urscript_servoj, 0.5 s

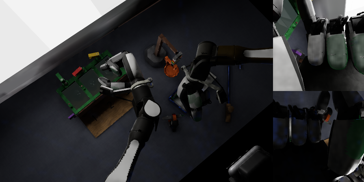R joints -19 -71 72 21 -66 -11, 272 -78 120, -65 75 -16, -18 6 98, 11, tips 30 92 68, 32 56 71, 19 75 5, 35 73 -7, 50 72 -24. L joints 24 -92 78 104 40 33, 585 72 139, 49 42 -76, 72 -69 8, 22, tips 38 -102 66, 38 -54 68, 19 -76 8, 34 -74 -5, 46 -74 -24. Camera 274 178 1218, 17 -14 -97, -62 -78 0
servoj([-0.3370, -1.2365, 1.2583, 0.3697, -1.1542, -0.1956]) # right
rq_move(226) # right
set_thumb([0.030, 0.092, 0.068]) # right
set_index([0.032, 0.056, 0.071]) # right
set_middle([0.019, 0.075, 0.005]) # right
set_ring([0.035, 0.073, -0.007]) # right
set_little([0.050, 0.072, -0.024]) # right
servoj([0.4114, -1.6142, 1.3546, 1.8090, 0.7006, 0.5673]) # left
rq_move(195) # left
set_thumb([0.038, -0.102, 0.066]) # left
set_index([0.038, -0.054, 0.068]) # left
set_middle([0.019, -0.076, 0.008]) # left
set_ring([0.034, -0.074, -0.005]) # left
set_little([0.046, -0.074, -0.024]) # left

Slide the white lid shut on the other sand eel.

servoj([-0.4310, -1.1178, 1.3605, 0.4708, -1.1430, -0.3246]) # right
rq_move(212) # right
servoj([0.3810, -1.5675, 1.1434, 1.6796, 0.6781, 0.6546]) # left
rq_move(180) # left
set_index([0.037, -0.054, 0.068]) # left
